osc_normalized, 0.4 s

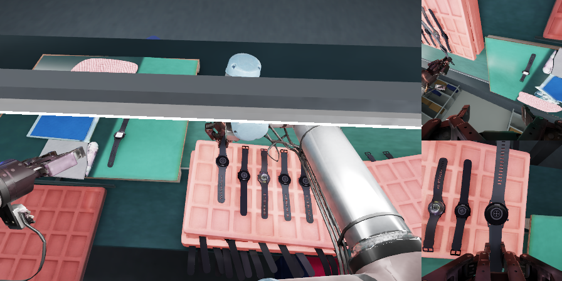R 555 -77 211, -4 12 -99, -6 99 12, 19. L 396 286 391, 78 -30 -55, 8 91 -40, 87. Camera 118 -58 899, 54 3 -84, 5 -100 0

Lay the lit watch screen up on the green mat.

[0.002, 0.210, 0.154, 0.620, 0.143, 0.186, 1.00, 0.151, -0.478, -0.176, -0.604, 0.156, -0.144, -0.36]
